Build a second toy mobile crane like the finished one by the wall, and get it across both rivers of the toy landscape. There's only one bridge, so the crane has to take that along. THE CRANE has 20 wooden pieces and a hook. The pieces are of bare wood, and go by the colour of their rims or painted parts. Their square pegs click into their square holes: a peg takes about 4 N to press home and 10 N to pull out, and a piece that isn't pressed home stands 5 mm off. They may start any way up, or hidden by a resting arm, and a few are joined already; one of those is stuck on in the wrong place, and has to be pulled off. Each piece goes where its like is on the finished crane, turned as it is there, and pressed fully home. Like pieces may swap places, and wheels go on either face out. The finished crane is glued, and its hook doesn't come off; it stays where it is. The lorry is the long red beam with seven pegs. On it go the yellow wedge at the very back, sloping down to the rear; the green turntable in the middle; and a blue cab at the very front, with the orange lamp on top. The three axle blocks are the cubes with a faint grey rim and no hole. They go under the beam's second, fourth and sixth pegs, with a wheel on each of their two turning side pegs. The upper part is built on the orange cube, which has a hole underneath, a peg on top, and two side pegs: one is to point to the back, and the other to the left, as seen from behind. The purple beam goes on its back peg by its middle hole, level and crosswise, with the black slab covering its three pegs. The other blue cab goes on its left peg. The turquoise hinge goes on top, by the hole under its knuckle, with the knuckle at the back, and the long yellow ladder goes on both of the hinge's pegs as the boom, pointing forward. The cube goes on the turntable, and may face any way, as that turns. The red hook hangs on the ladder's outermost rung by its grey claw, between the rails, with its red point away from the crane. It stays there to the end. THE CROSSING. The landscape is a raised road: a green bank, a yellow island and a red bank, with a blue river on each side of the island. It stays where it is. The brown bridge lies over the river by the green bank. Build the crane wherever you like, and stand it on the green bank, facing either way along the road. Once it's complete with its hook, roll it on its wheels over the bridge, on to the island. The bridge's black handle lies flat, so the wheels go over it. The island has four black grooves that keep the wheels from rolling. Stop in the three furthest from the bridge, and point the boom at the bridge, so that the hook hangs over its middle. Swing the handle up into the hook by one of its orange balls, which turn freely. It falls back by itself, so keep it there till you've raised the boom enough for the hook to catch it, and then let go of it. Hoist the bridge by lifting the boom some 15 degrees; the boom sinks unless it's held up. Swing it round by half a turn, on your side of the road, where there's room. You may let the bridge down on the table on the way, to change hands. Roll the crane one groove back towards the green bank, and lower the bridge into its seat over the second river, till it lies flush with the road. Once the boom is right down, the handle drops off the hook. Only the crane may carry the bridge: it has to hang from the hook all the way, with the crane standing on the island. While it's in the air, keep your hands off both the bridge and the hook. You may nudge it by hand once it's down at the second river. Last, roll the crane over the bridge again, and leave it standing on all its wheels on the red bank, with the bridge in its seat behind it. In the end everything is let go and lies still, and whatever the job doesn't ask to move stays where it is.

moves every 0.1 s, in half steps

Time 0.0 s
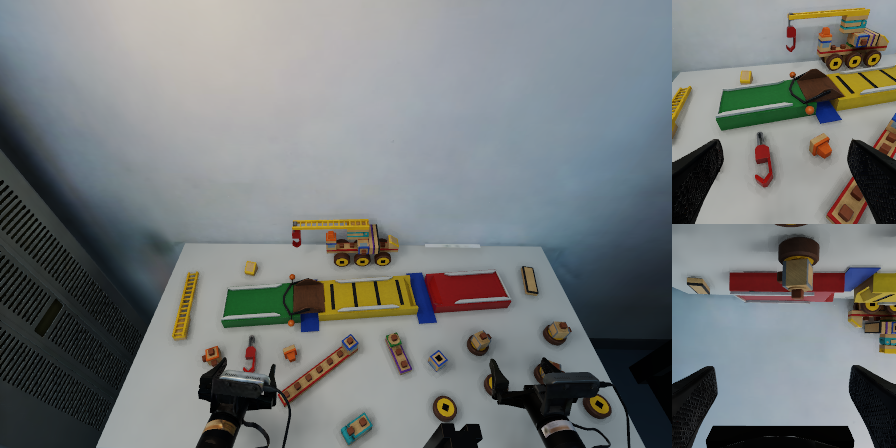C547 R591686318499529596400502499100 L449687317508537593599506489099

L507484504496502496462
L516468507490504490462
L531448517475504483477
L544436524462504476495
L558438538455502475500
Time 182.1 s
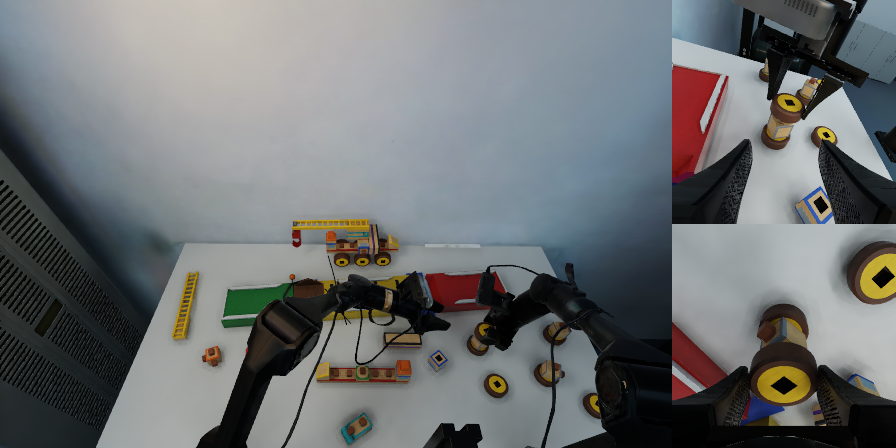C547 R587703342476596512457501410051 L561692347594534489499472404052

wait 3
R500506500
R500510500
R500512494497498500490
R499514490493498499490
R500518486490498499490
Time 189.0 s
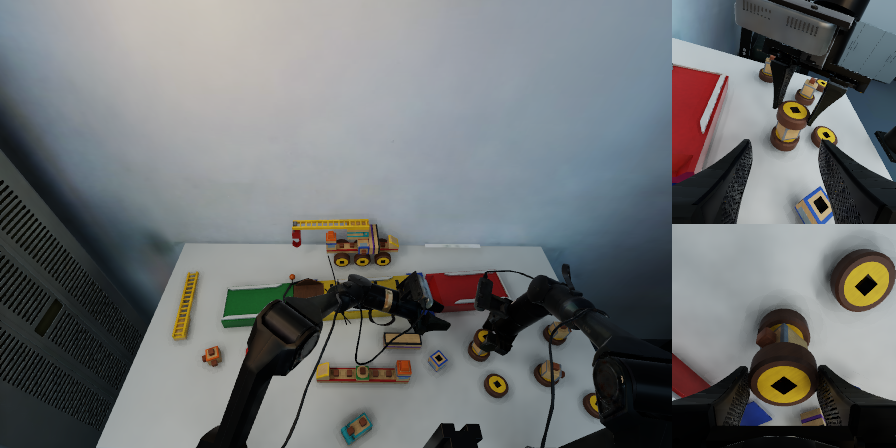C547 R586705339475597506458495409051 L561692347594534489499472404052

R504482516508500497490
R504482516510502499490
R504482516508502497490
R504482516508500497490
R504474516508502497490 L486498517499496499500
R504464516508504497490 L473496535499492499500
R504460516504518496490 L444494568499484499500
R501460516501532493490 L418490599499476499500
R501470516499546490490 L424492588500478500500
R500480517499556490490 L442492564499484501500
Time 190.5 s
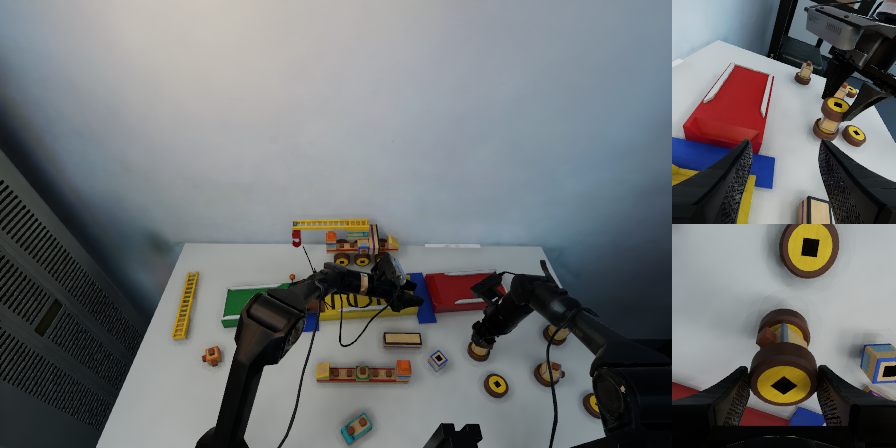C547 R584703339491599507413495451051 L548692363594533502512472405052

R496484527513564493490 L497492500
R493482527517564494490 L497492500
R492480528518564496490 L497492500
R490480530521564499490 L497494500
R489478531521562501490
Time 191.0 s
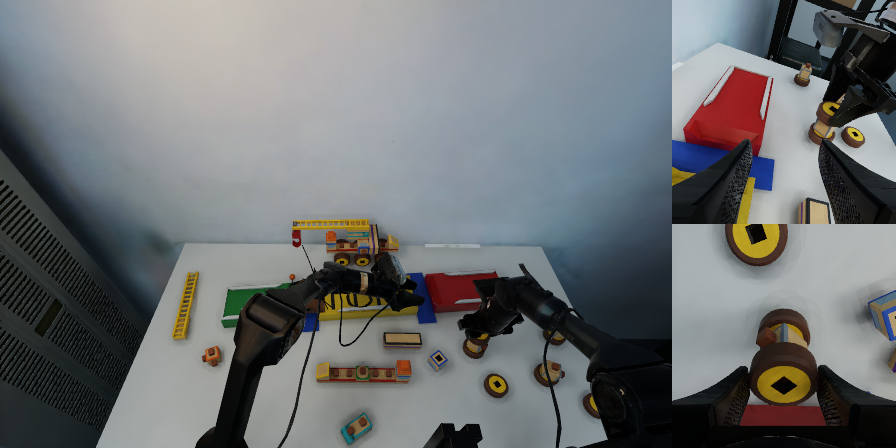C547 R582703341501599513400502494051 L548690363594533502511472405052

R487480530523560503490
R486482531524556504490
R489496528521542504490
R492510525518528504490
R496516521514512503490
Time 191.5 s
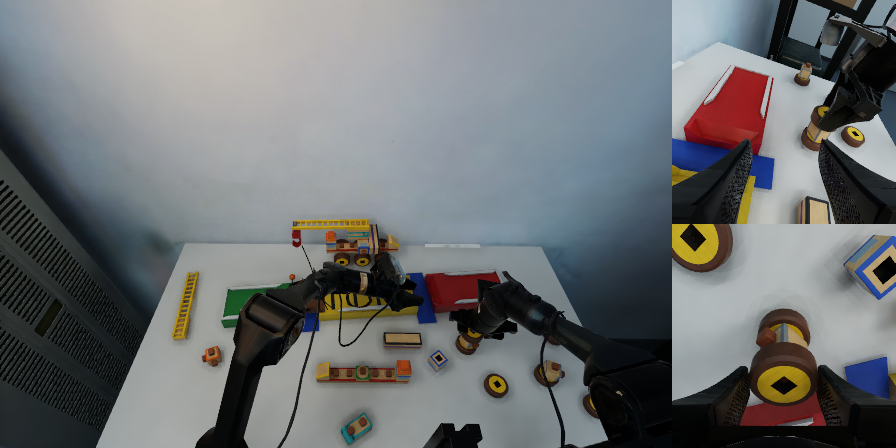C547 R580704343505598519403500524051 L547691363594533502512472405052

R499516518511506500490
R500506517508502500490
R500508517508500500490
R500506517507500501490
R500506517507500501490
R500506517508500500490
R500506517508500500490
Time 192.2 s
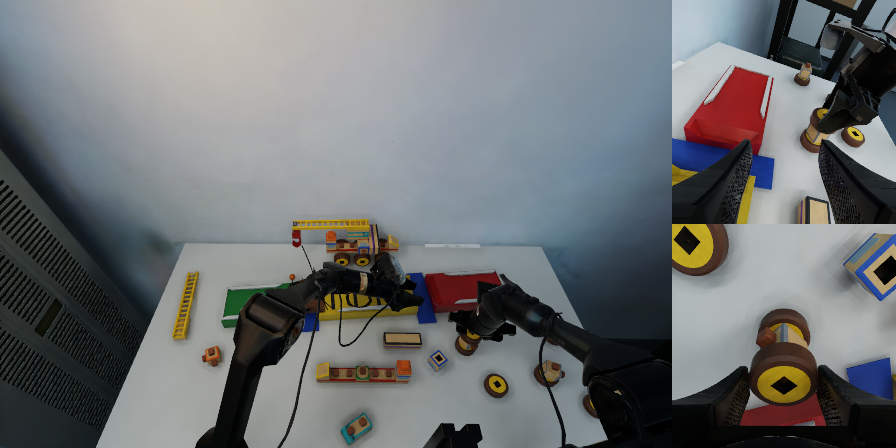C547 R580706343506598520403501526051 L547691363594533502512472405052

R500506517507500501490
R500506517507500501490
R501506518507500501490
R500506517507500501490
R500506517507500501524
R500506517507500501524
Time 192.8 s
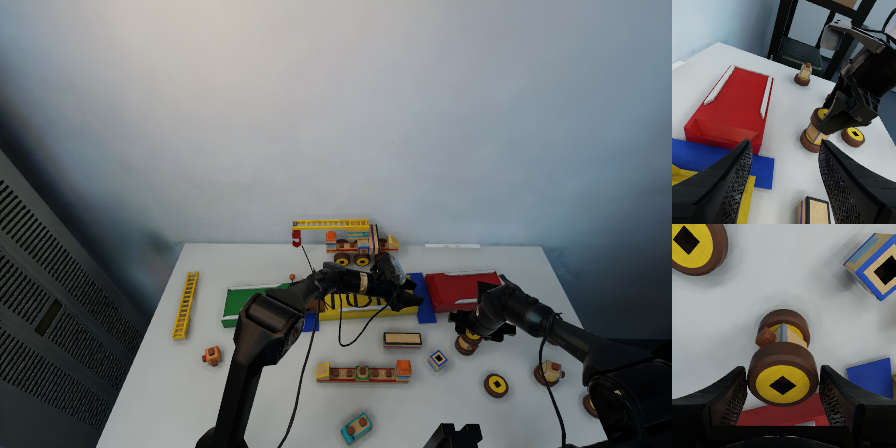C547 R579707343506598520403501526063 L547691363594533502512472405052

R500506517507500501519
R503496517507500501500
R503488514507500501500
R503488508
R500470503
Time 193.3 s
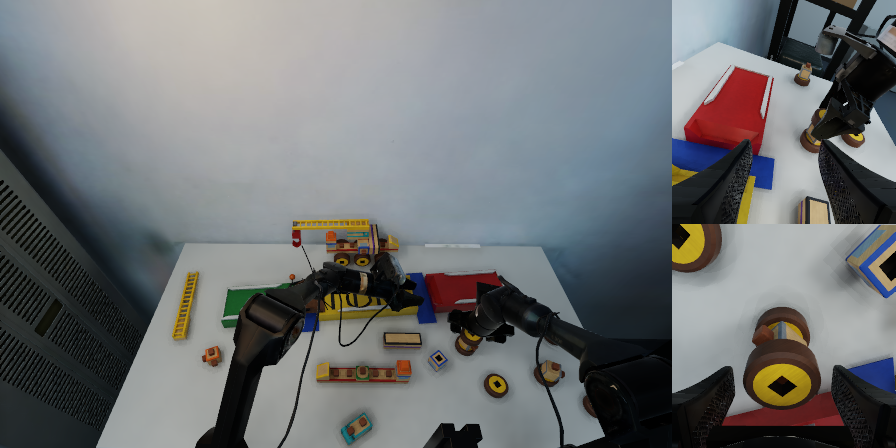C547 R580708344505597522403499526073 L547691363594533502512472405052

R499452499
R511430503510500496509
R521418510517498494509
R559426537537494486500
R593436562555490479500
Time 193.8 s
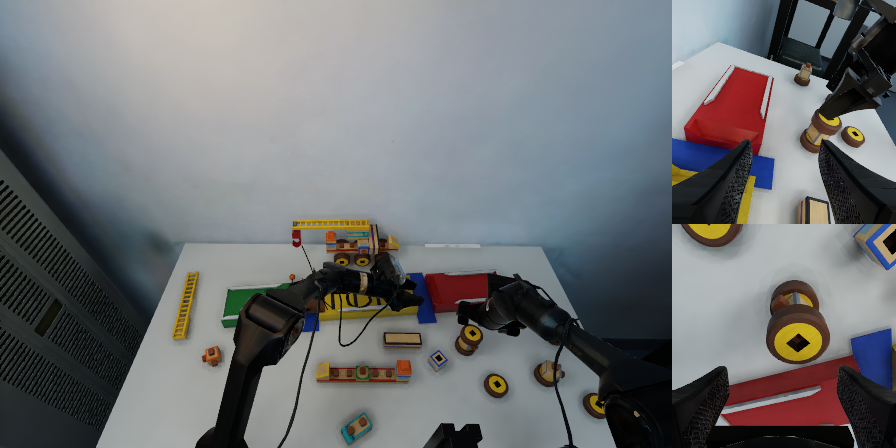C547 R585697347509594533403501525082 L547691363594533502512472405052

R608450568562482472500
R603460563562476469500
R579468548556468472500
R558472535552462473500
R527478515545456477500
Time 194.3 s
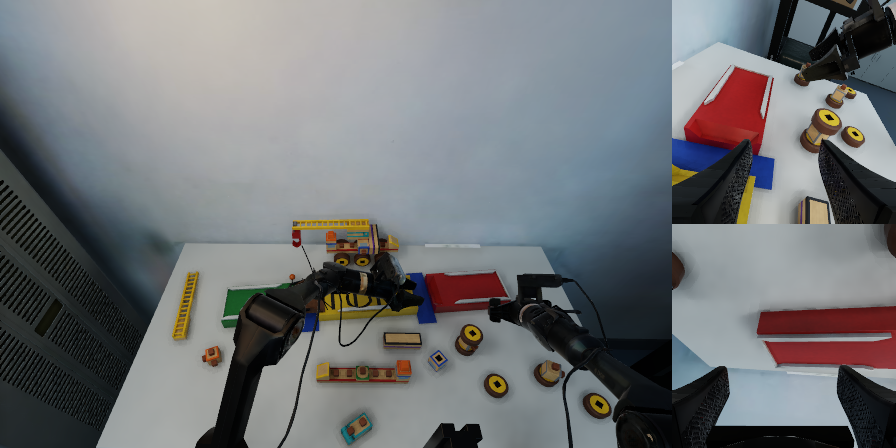C547 R605694356515573566401512510082 L547691363594533502512472405052

R503482503541452482500
R475486486538448490500
R456488473534446494500
R431490454531442503500
R412492441527440510500
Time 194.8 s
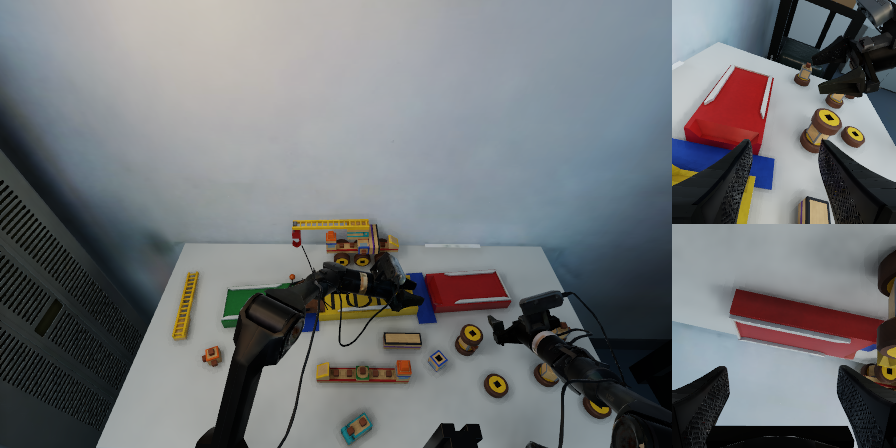C547 R598696349490557582404516477082 L547691363594533502512472405052

R402500434520444520500
R399506431513450527500
R429514452503466525500
R458524472493480521500
R484516490494492511500
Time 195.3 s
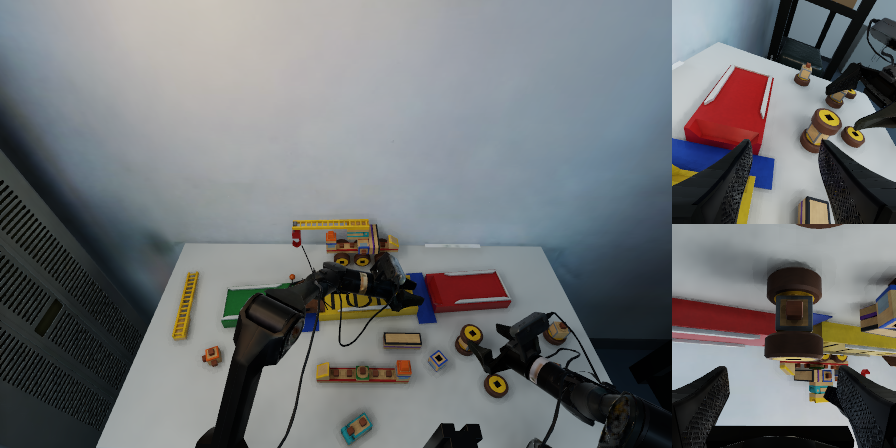C547 R583700338459550576412501453082 L547691363594533502512472405052

R496506499
hold
R500496503
R501496504
R501496504
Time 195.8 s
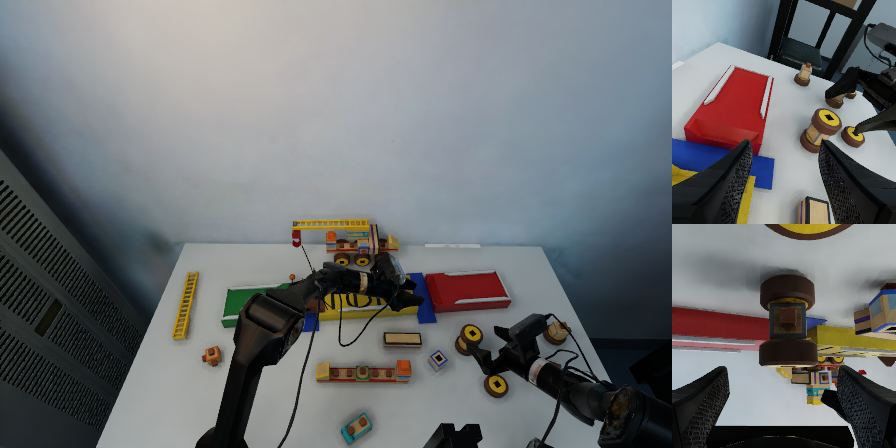C547 R583701338458551575412499452082 L547691363594533502512472405052

R501494504
R501494504
R501494504
R501494504
R501494504
R501494504
R501494504
R503494503
R503496503
R503496503
R503496503
R503496503
R503496503
R503496503
R503496503
R503496503
R503496503
R501496501
R500498503
hold
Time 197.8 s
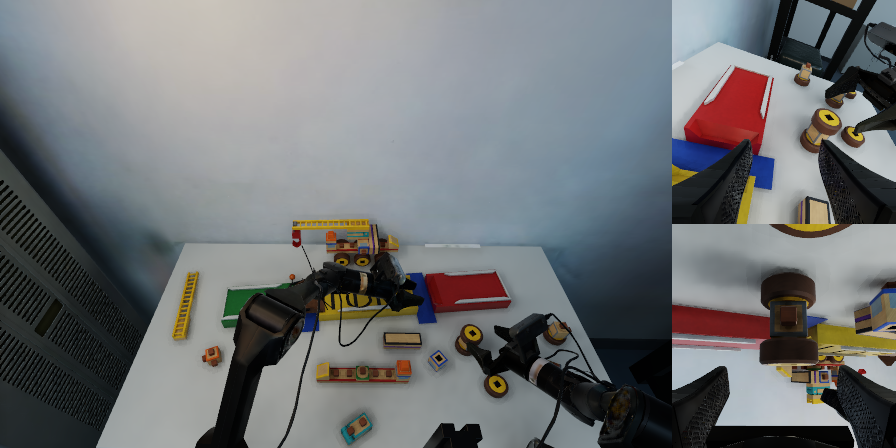C547 R583700338458550576412499452082 L547691363594533502512472405052

R497504503
R493512504
R487522510
R483528511
R484524510
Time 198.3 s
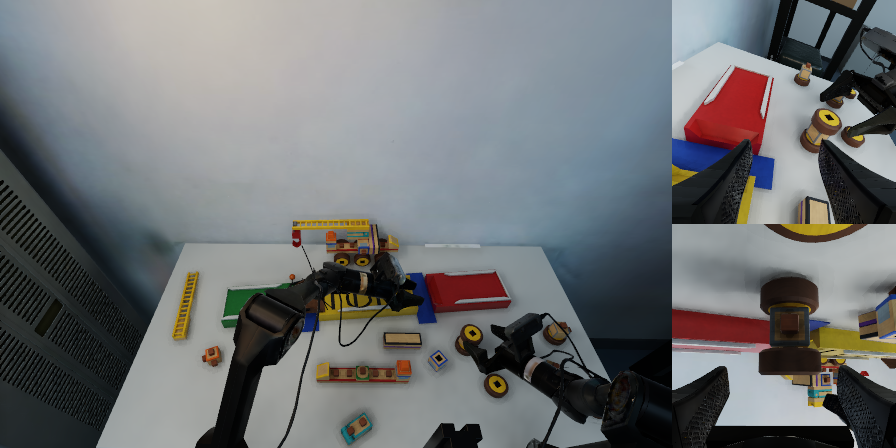C547 R581703340459550576412500452082 L547691363594533502512472405052

R486520511
R487516513
R489514511
R490512513
R492508511
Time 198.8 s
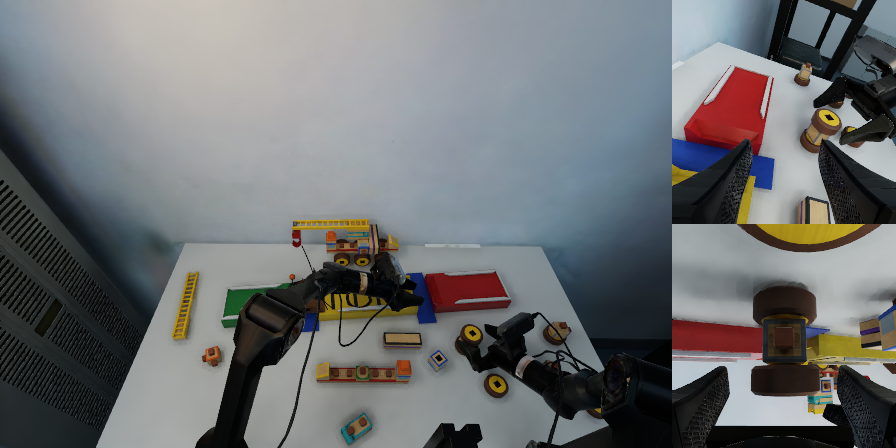C547 R579706342459550576412499453082 L547691363594533502512472405052

R493506513
R494506514
R494504511
R497500508
R497500506501498499460
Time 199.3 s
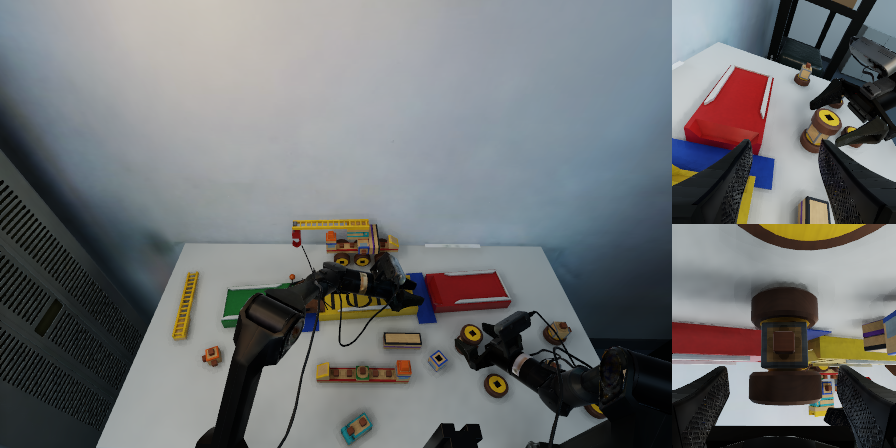C547 R579707343459550576412499453075 L547691363594533502512472405052

R497500506501498499460
R497500503501498499460
R499500504500498500460
R499500504500498500460
R497500503500498500460
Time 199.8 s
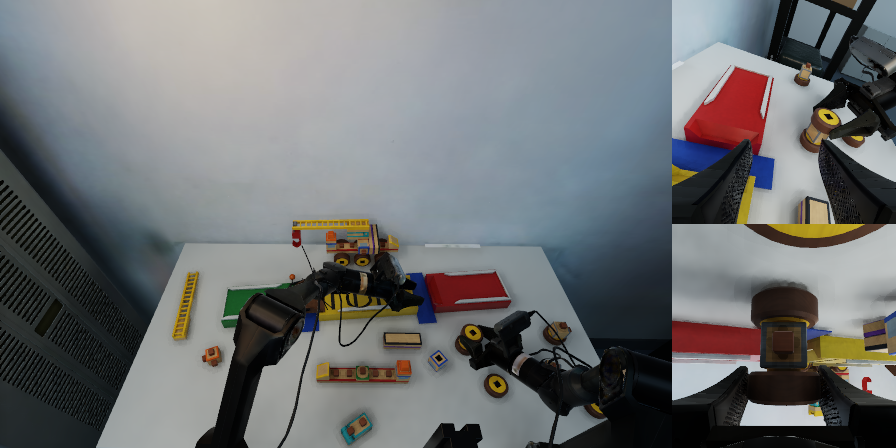C547 R579707344459550576412500453051 L547691363594533502512472405052

R497500503
R496500501
R496500501
R497500503
R496502501
R496500501
R494500503
R496500501
R497500503
hold
R496500501
R496500501
R496500501
R496500501
R496500501
R497500503
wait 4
R500496500
R500488500
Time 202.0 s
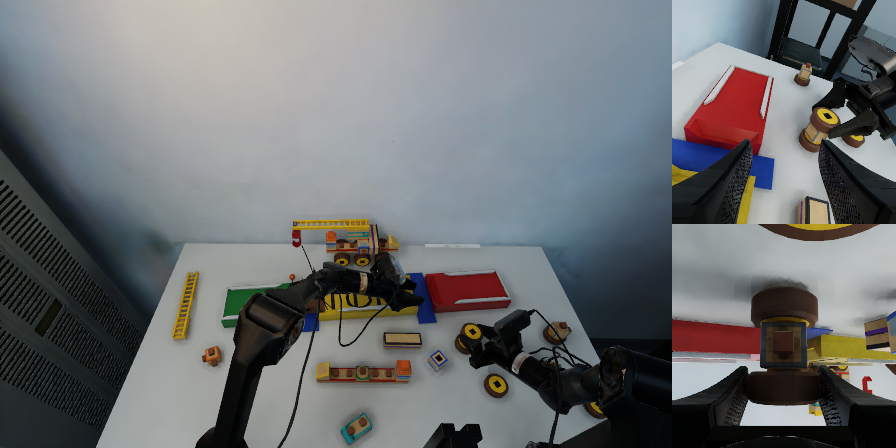C547 R579707344459550576412500452051 L547691363594533502512472405052

R496468499500498497490
R493450496503496494490
R473450487508484477490
R455458477514472460490
R443466466524462445490
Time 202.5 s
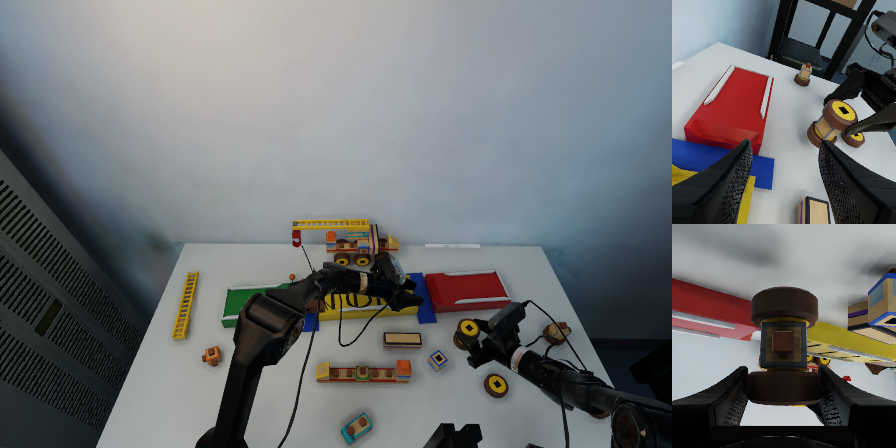C547 R574699343457551574417510445051 L547691363594533502512472405052

R441468461530458439490
R440466452535454436490
R445464445538456439490
R452464435542456443490
R459464428544456445490
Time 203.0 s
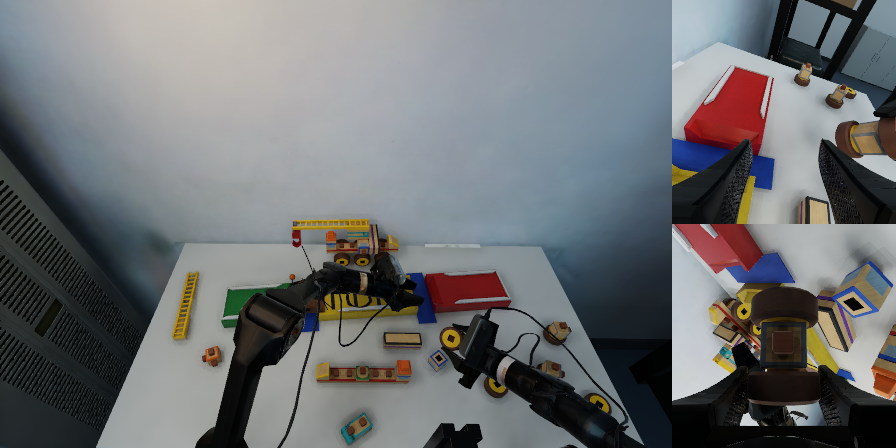C547 R559689331452550572459560431051 L547691363594533502512472405052

R467470425542454446490
R474478424539454449490
R480516432522454443490
R486550441508454435490
R493572448501456428490
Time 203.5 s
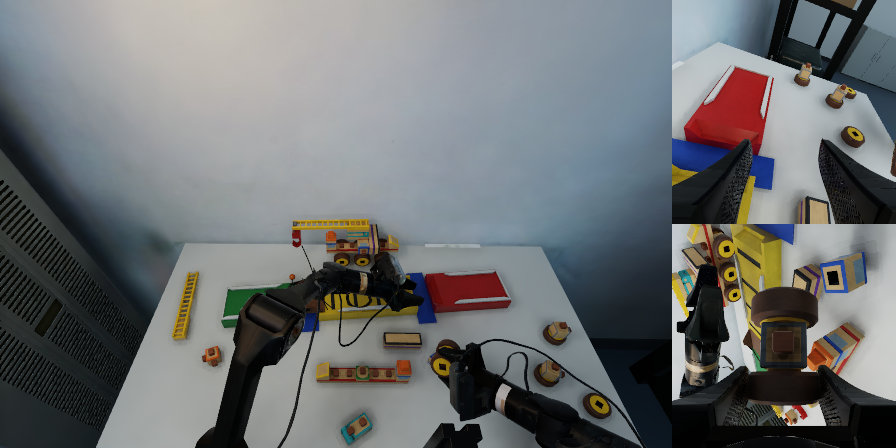C547 R551687317446553566506580440051 L547691363594533502512472405052

R494578449496458425490
R500572449498456425490
R507566450503456426490
R515556453505454426490
R521550456508454426490
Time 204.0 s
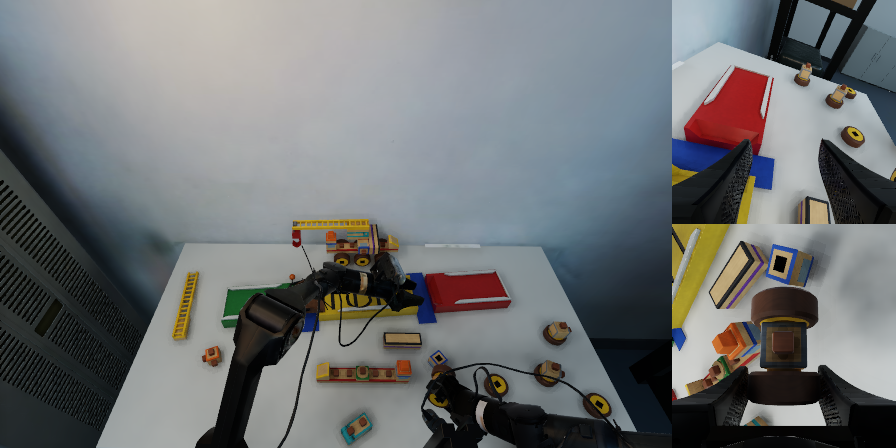C547 R550703305464580548568558455051 L547691363594533502512472405052

R525540458511452426490
R532534459514452429490
R535524465517452429490
R540518469520452429490
R534524480517462443490
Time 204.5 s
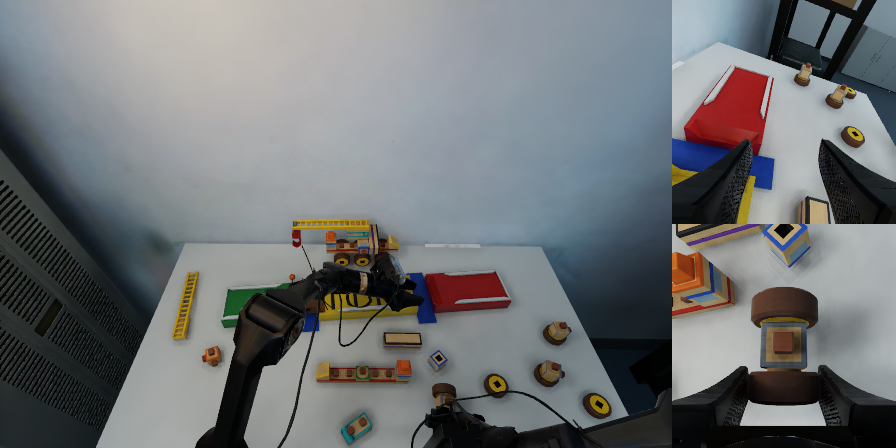C547 R554710296488587547598519490051 L547691363594533502512472405052

R530532487515472456490
R523534497510486476490
R518532504507494487490
R516524507504500493490
R511516506
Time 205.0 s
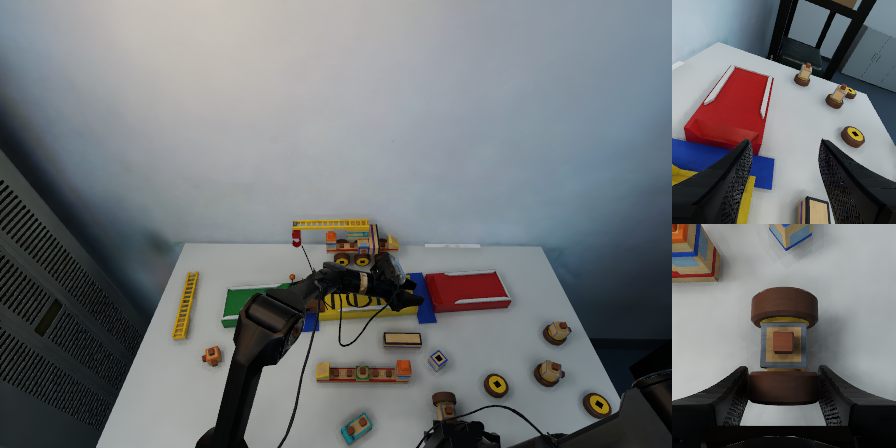C547 R556715294495586550600506500051 L547691363594533502512472405052

R511510506
R511506506
R513504507
R514502506
R514502506
R513502507
R513502507
R513502507
R513502507
R513502507
R513502507
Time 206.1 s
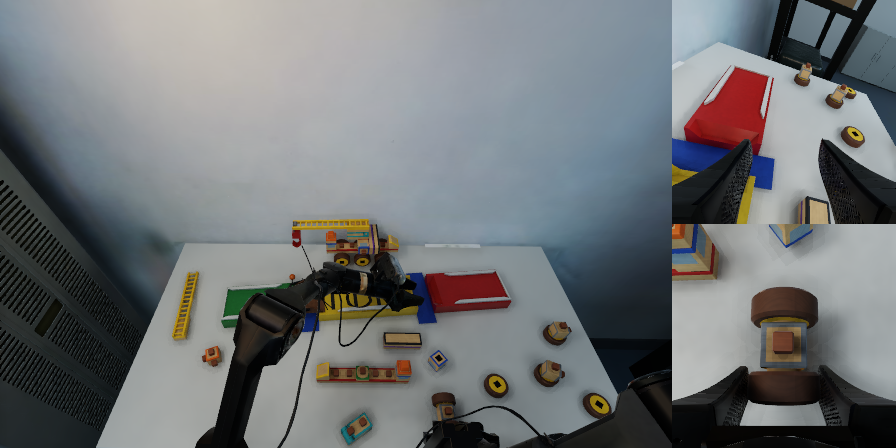C547 R557716294495586550600506500051 L547691363594533502512472405052

R511502506
R510500504
R506500503
R506500503
R506500503
R503498503
R503498503
R503498503
R503498503
R503498503
R503498503
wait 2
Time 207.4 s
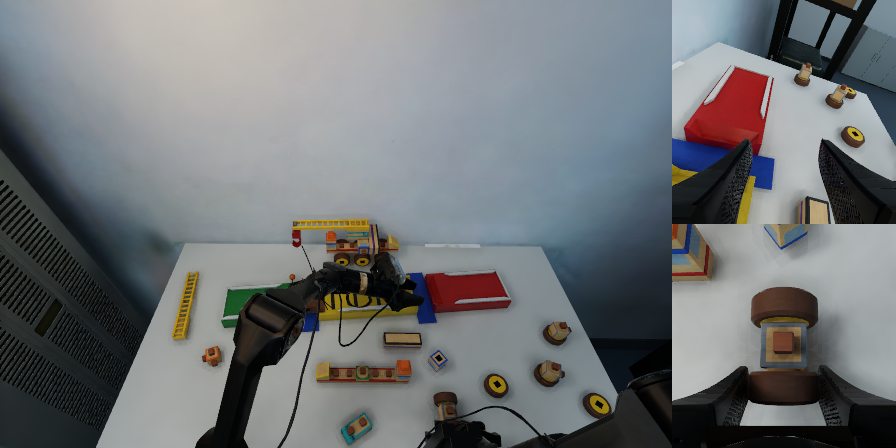C547 R558717294496586551600505500051 L547691363594533502512472405052

hold
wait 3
R500502500
R500506500
R500508500
R499510499
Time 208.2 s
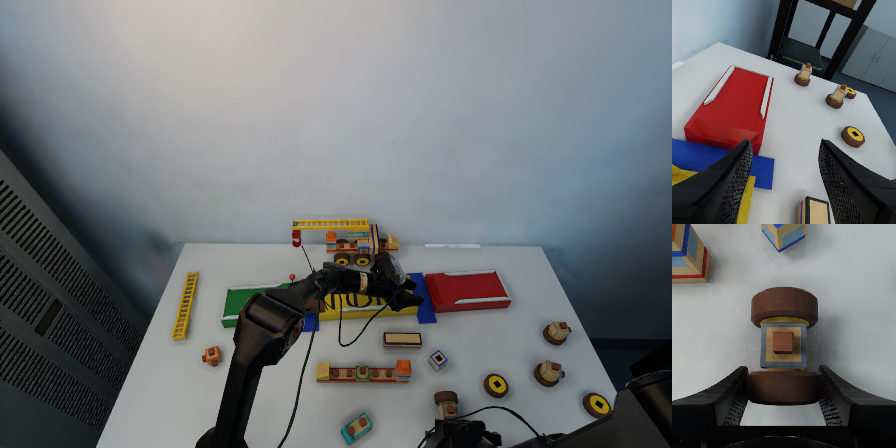C547 R558717295497586552600504500051 L547691363594533502512472405052

R497508497499500501524
R499506496499500501524
R499504496499498501519
R499506496
R499506496
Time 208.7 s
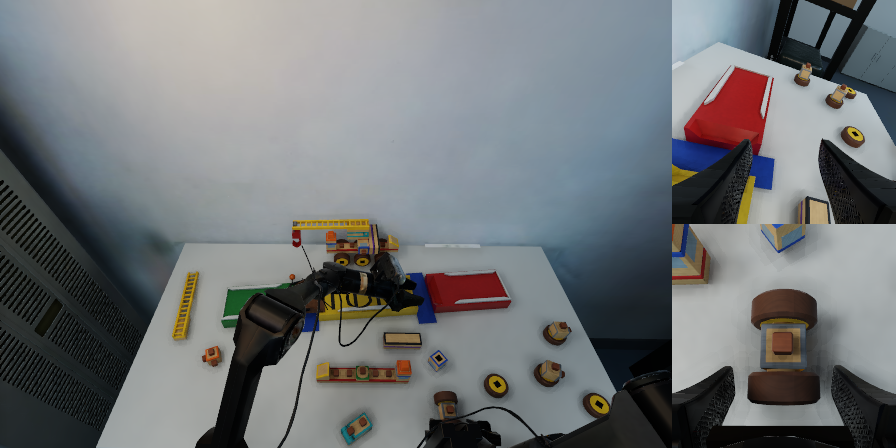C547 R558717295497585552600504499073 L547690363594533502512472405052

R499504496
R499504496
R499504496
R499504496
R500498492
R499490487
R500474486494512506500
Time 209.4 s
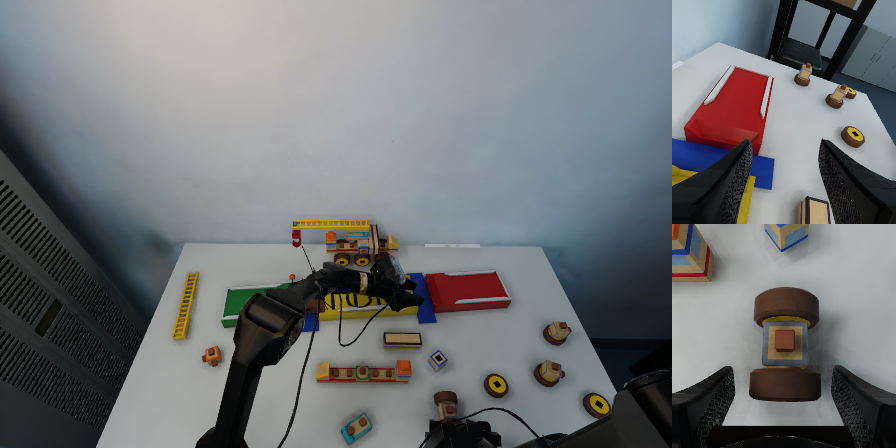C547 R558717295496585552600504501073 L547690363594533502512472405052

R503462486492526511500
R500458497487550521500
R501460507485568527500
R501460518482578533500
R501458521482582535500
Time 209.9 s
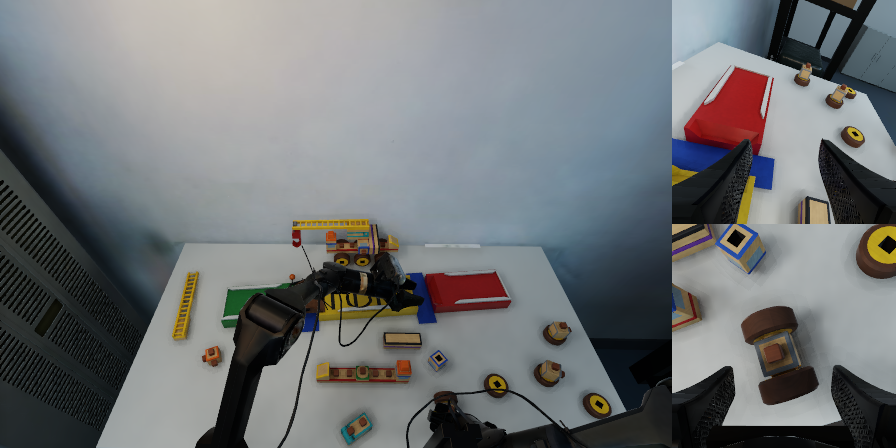C547 R559709296501589546593516468073 L547690363594533502512472405052

R503456523482584538500
R503454523483584540500
R501450524485584541500
R503446525486584542500
R504442527486582545500
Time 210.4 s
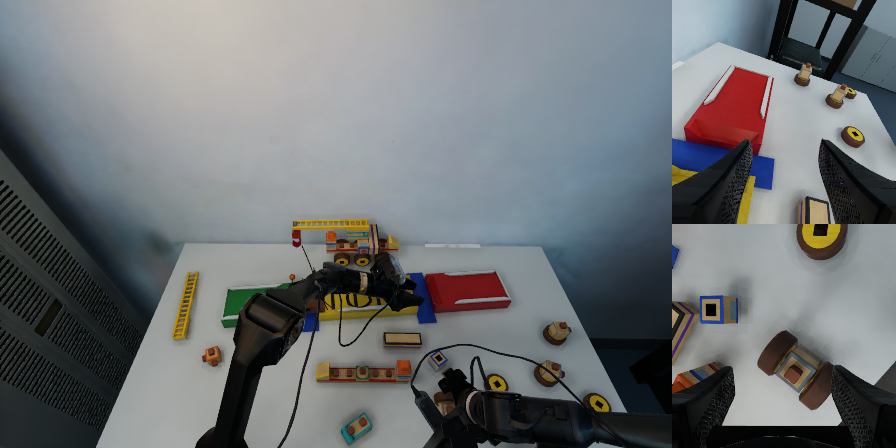C547 R561699302502594535548530417073 L547690363594533502512472405052

R506438525487582547500
R507432527489580548500
R509428528492580548500
R511422528494578551500
R513418527497578554500
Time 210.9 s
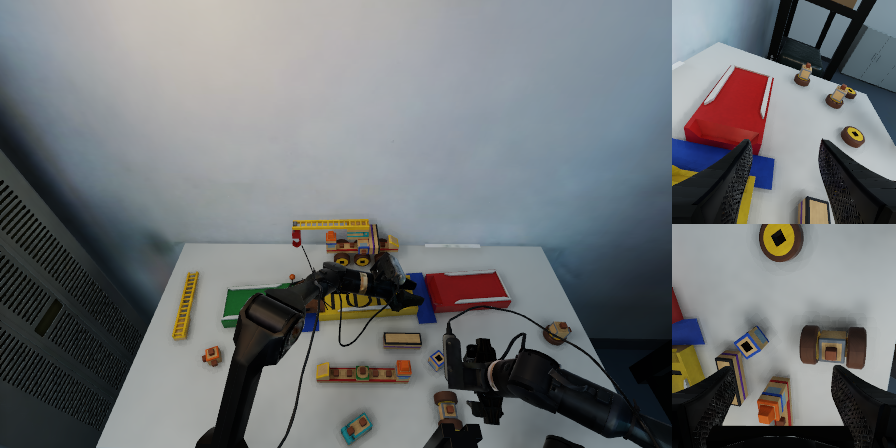C547 R565686308492594532485531406073 L547690363594533502512472405052

R517412525500576557500
R518406524503576557500
R528434523499576544500
R540462523493576533500
R558518518480578514500
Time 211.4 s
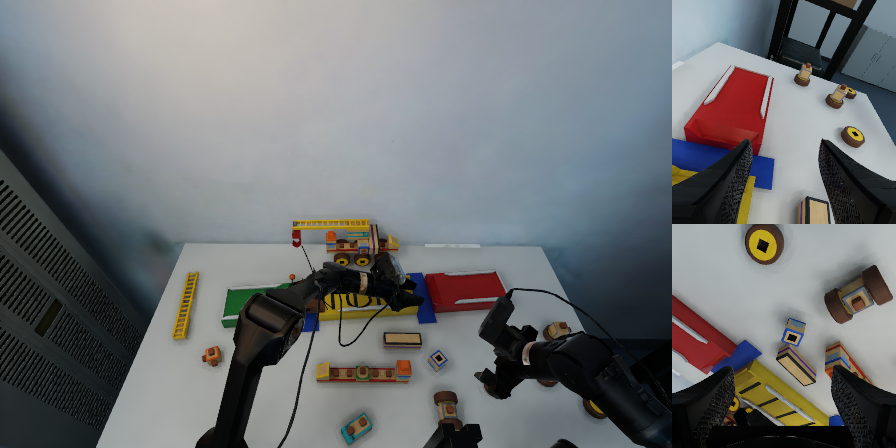C547 R573675313486592538431519430073 L547690363594533502512472405052

R571556514470578501500
R578580501463578494500
R586590490459580490500
R589586476459580487500
R589582464459580487500
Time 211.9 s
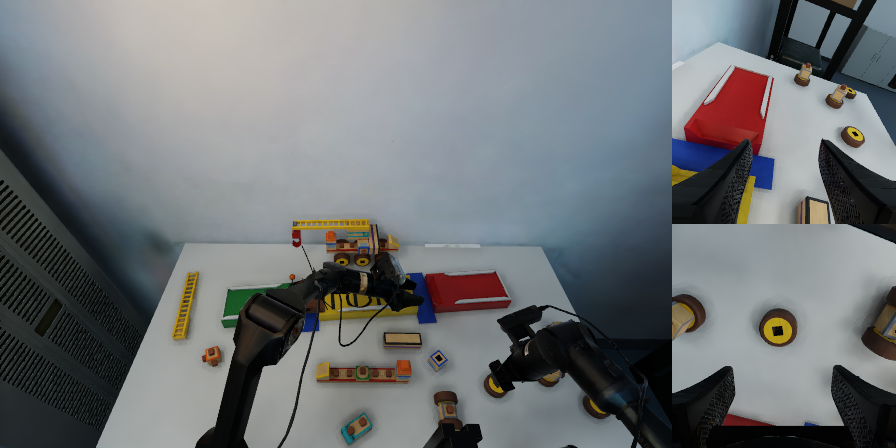C547 R589691311507599513404510474073 L547690363594533502512472405052

R583576450462578487500
R578570442462578487500
R568548483472566494500
R561526527484554501500
R564504586504538510500
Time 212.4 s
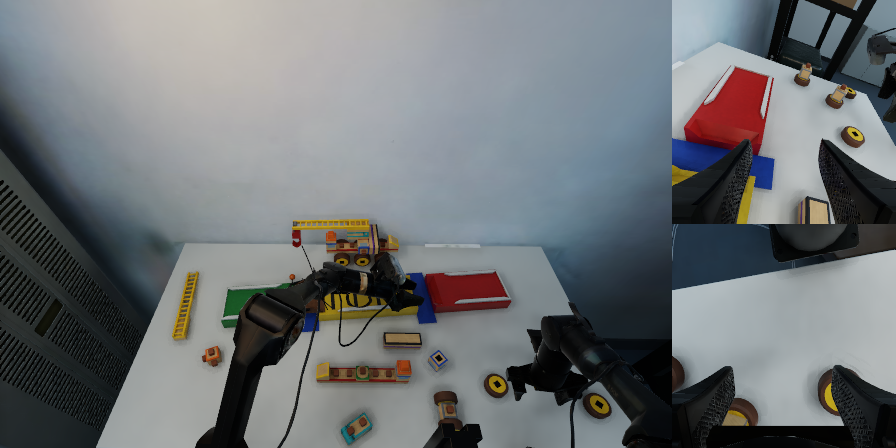C547 R604703306511598483403514519073 L547690363594533502512472405052

R571488627518526513500
R584486643527520513500
R594490638530518513500
R584494606525514508500
R568496579521510504500
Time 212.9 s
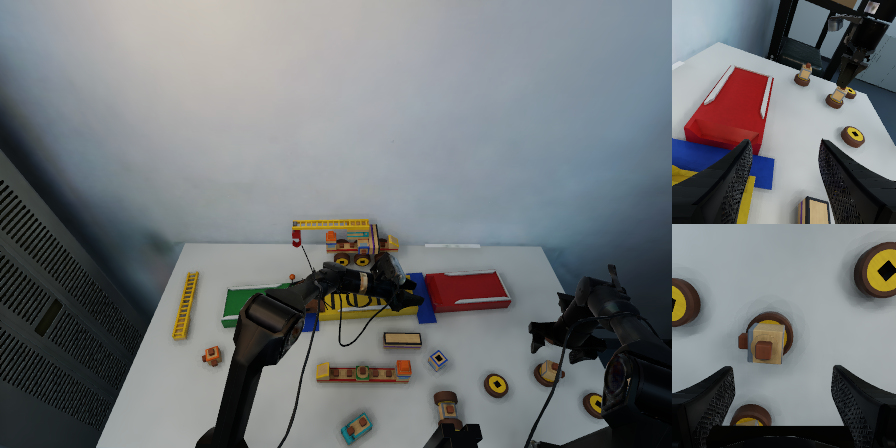C547 R620702328502600493406504533073 L547690363594533502512472405052

R537496548514506503500
R517496528510502501500
R507496518507502501500
R504496516507502501500
R504494516507502501500
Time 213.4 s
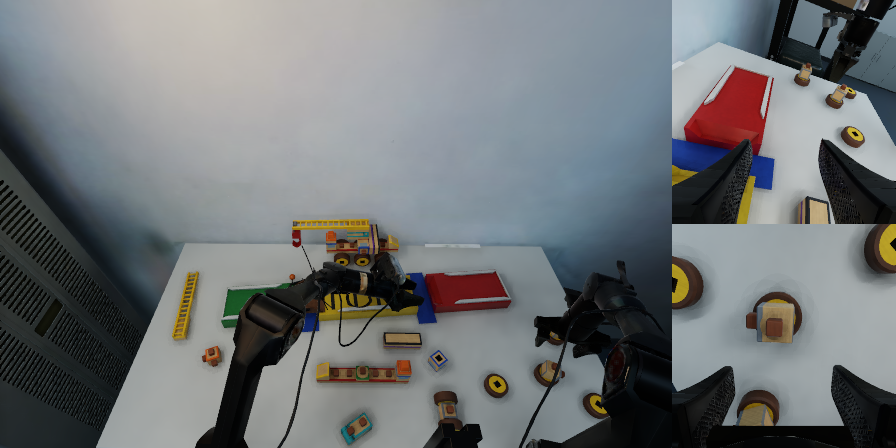C547 R625702332501600496406502535073 L547690363594533502512472405052

R503494514508502500500
R503494514508502500500
R503494514508502500500
R503494514506502500500
R503494514506500500500
R503494514506502500500
R503496514506502500500
R501496513506502500500
R501496513506502500500
R501494513506502500500
R501494513506502500500
R501496513506502500500
R501494513506502500500
R501494513506502500500
R501496513506502500500
R501496513506502500500
R501494513506502500500
R501494513506500500500
R501496513506502500500
R501494513506502500500
R503500500506500500500
R501504487506500500500
R501516465506500500500
R503520452507500499500
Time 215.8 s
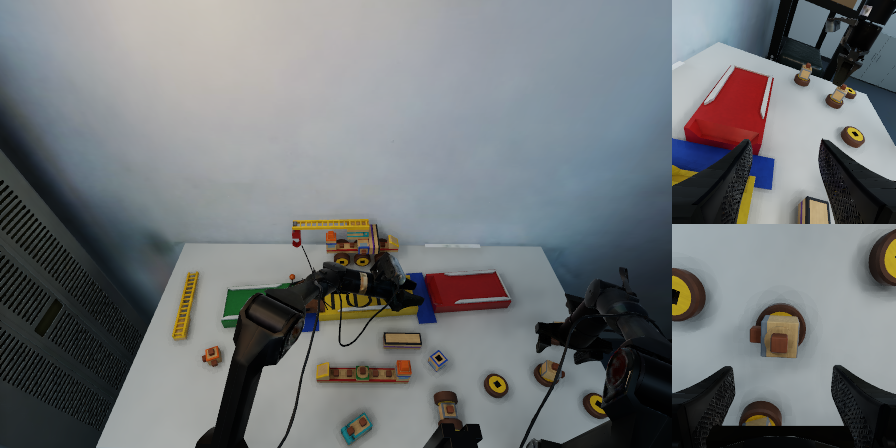C547 R625704327500600496406501535073 L547690363594533502512472405052

R504516462507500499500
R504520479507500499500
R503526494508500497500
R504526501508502497500
R506524506507502499500
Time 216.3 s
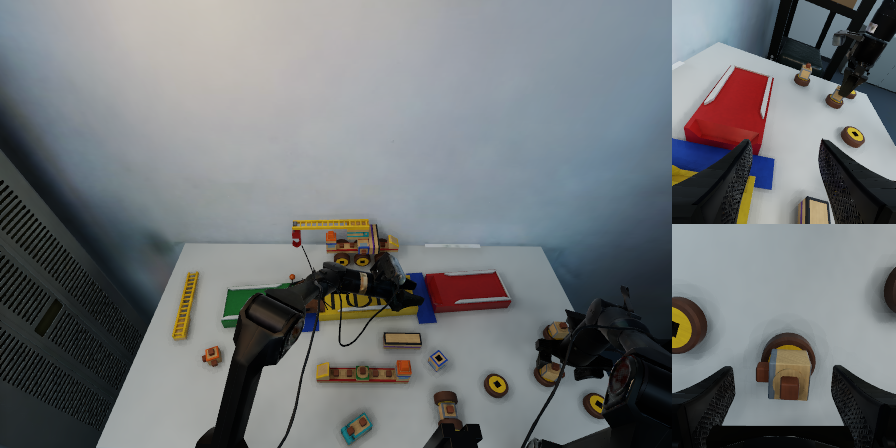C547 R624709322500600497406501534073 L547690363594533502512472405052

R506520508507502499500
R504520507
R503520508
R503516508
R503516508
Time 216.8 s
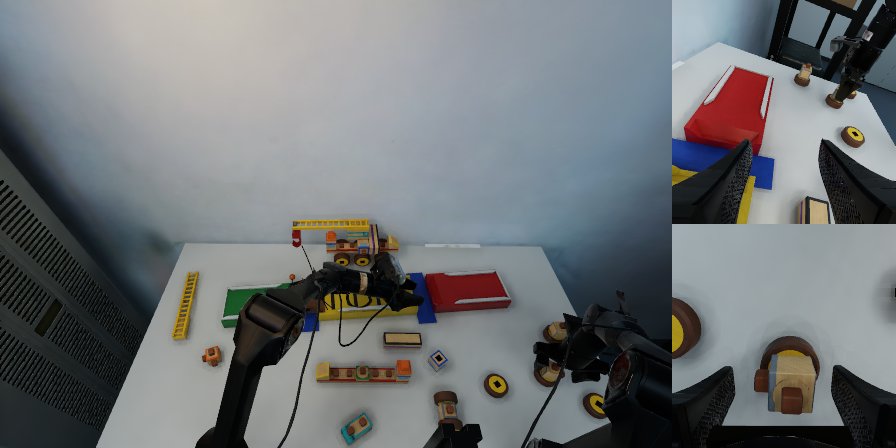C547 R625713322501600498406501534073 L547690363594533502512472405052

R503516508
R503512506
R503508506
R504504507
R504502507504502501460
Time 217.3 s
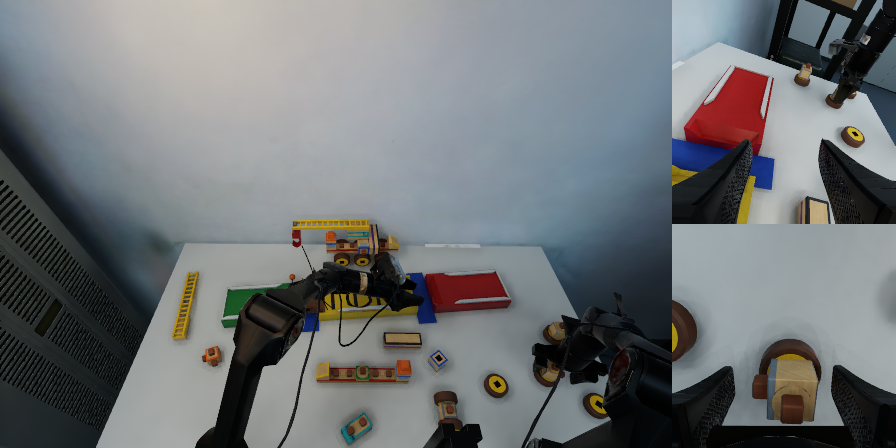C547 R625715322500600498406501534066 L547690363594533502512472405052

R503500506503502500460
R503500508503502500460
R503500508503502500460
R501500510504502501460
R501500510504502501460
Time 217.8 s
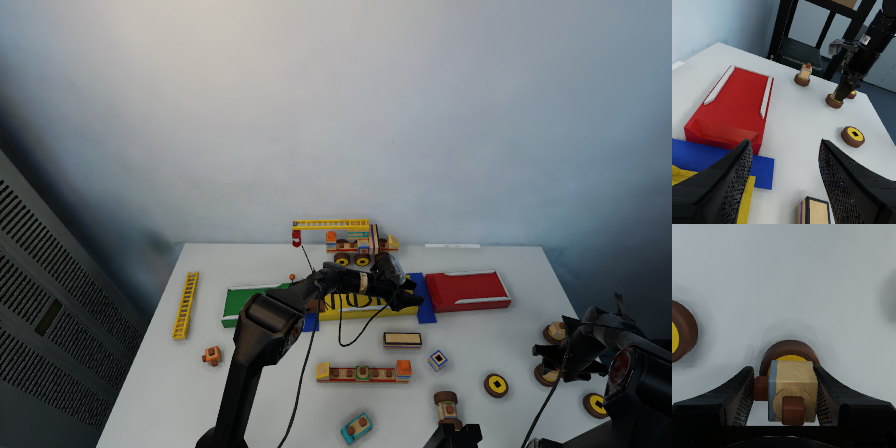C547 R625715322500600498406501534043 L547690363594533502512472405052

R501500507
R503500508
R503500508
R503500508
R503500508
R503500508
R501500507
R501500507
